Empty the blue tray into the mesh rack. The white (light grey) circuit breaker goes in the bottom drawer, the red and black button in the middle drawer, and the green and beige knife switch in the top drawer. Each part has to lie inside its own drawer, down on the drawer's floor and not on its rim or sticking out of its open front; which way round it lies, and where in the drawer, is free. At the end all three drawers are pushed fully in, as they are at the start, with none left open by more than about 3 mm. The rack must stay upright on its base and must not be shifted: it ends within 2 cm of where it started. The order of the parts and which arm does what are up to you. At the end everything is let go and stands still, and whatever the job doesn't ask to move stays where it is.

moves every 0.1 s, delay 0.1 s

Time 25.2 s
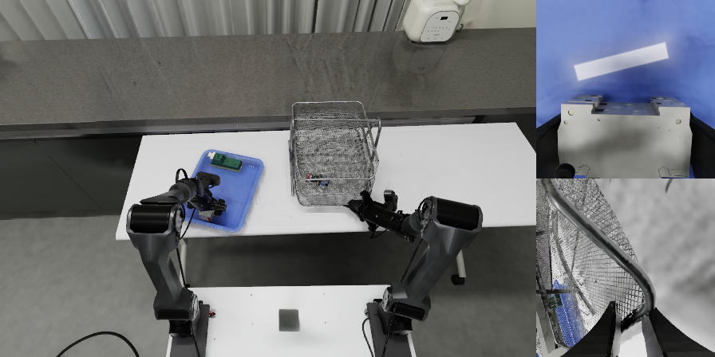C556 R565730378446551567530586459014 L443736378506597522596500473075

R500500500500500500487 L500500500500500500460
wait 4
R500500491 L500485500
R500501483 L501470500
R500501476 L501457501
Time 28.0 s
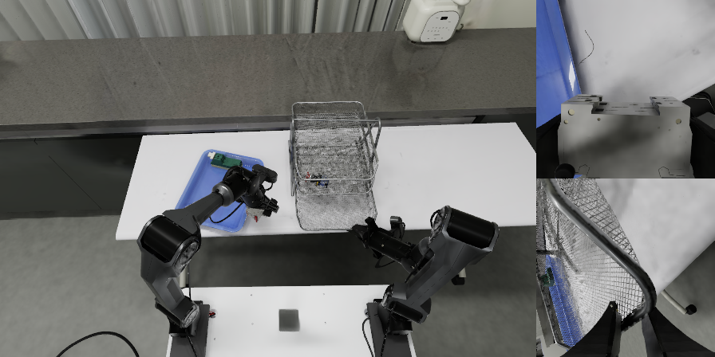C556 R564730355446551567530586459014 L487713367512598519587499451075

R498501489 L529493499502504501490
R498501489 L533493500502505502490
R498502487 L540492500502506502490
R498501490 L530492500502504501490
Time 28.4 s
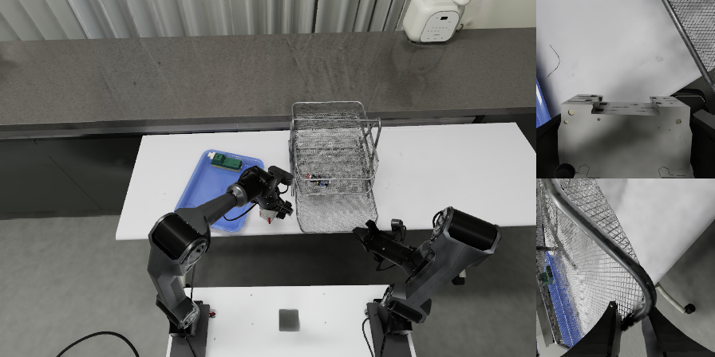C556 R564730352447551568530586459014 L500712364512598518583499445075

R497501490 L530493500502504501490
R497501489 L534493501502505501490
R497501488 L540493502502506501490
R497501490 L530493502503504500490
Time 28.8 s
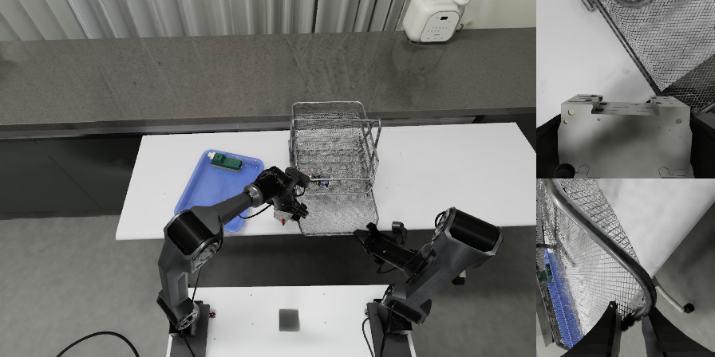C556 R565730350447551568530586459014 L511712362513598516580500440075

R496501491 L530494502503504500490
R496501490 L534495504503504500490
R496501489 L541496505503505500490
R496501490 L530494503503504500490
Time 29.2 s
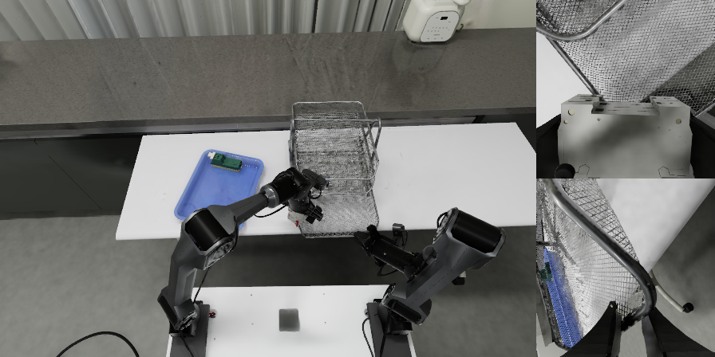C556 R565730348447551568530586459014 L521713361514598516577500436075

R496501491 L529498503503504500490
R496501490 L532500505503505500490
R496501490 L536501506503505500490
R496501491 L527498505503504500490
